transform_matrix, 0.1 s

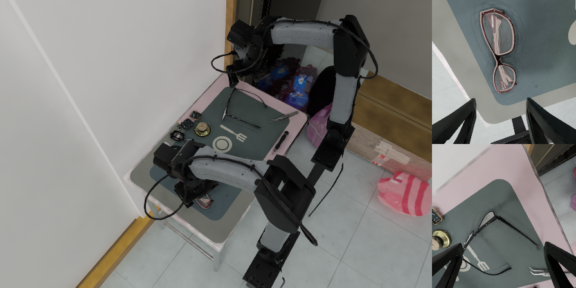R 373 -211 108, 19 5 -98, -52 -85 -14, 98. L 267 220 80, -1 -11 -99, -34 -94 10, 63. Camera 26 499 970, 28 -43 -86, -83 -55 0
right matrix: 0.836 -0.515 0.190 0.373 -0.532 -0.845 0.050 -0.211 0.135 -0.143 -0.980 0.108; gripper: 0.098
left matrix: 0.942 -0.336 -0.014 0.267 -0.335 -0.936 -0.106 0.220 0.022 0.105 -0.994 0.080; gripper: 0.063

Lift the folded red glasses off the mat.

right matrix: 0.837 -0.516 0.182 0.375 -0.534 -0.843 0.060 -0.205 0.122 -0.148 -0.981 0.098
left matrix: 0.937 -0.348 -0.017 0.268 -0.348 -0.931 -0.113 0.215 0.023 0.112 -0.993 0.073; gripper: 0.062
